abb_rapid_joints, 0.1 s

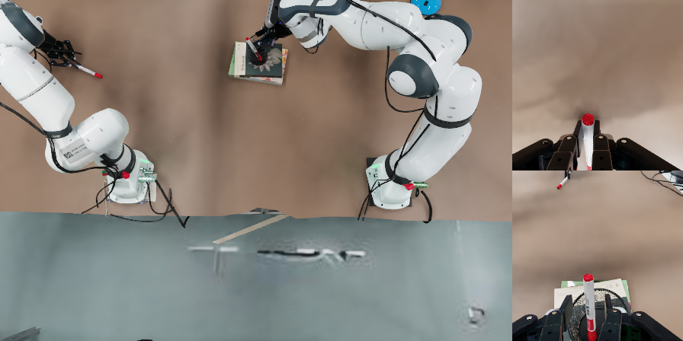R joints 44 23 2 -112 76 156 -101, 484 17 185, 11 70 -71, 99 -16 0, 39. L joints 38 41 -1 -98 -14 111 -19, 456 819 17, -20 -46 -86, 91 -41 0, 13. Camera -298 11 1268, 23 0 -97, 2 -100 0
T_ROB_R: MoveAbsJ [44.2,23.0,1.5,-111.7,75.8,155.8,-101.2], vmax, fine, tool0;
T_ROB_R: g_MoveTo 39.3;
T_ROB_L: MoveAbsJ [38.5,40.5,-0.6,-98.4,-13.9,111.1,-19.3], vmax, fine, tool0;
T_ROB_L: g_MoveTo 13.5;

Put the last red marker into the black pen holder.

T_ROB_R: MoveAbsJ [42.6,15.2,0.3,-118.4,73.0,153.0,-99.7], vmax, fine, tool0;
T_ROB_R: g_MoveTo 39.7;
T_ROB_L: MoveAbsJ [38.4,37.5,-0.4,-99.2,-13.8,108.8,-19.7], vmax, fine, tool0;
T_ROB_L: g_MoveTo 0.0;
